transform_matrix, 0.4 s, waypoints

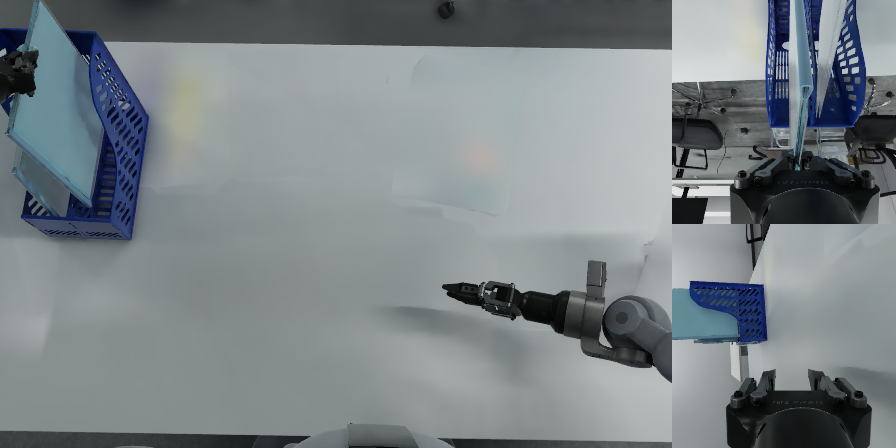R 327 -142 132, 23 91 -34, -8 -33 -94, 40. L 596 498 409, 76 -2 -65, 3 100 0, 7. Camera 94 48 1249, 30 1 -96, 3 -100 0
right matrix: 0.968 -0.085 0.235 0.327 -0.249 -0.334 0.909 -0.142 0.001 -0.939 -0.344 0.132; gripper: 0.040
left matrix: -0.651 0.027 0.758 0.596 0.017 1.000 -0.021 0.498 -0.759 -0.001 -0.652 0.409; gripper: 0.007

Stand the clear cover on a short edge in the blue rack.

right matrix: 0.969 -0.085 0.234 0.327 -0.249 -0.334 0.909 -0.142 0.001 -0.939 -0.344 0.132
left matrix: -0.655 0.029 0.755 0.595 0.013 1.000 -0.027 0.495 -0.756 -0.008 -0.655 0.354; gripper: 0.000
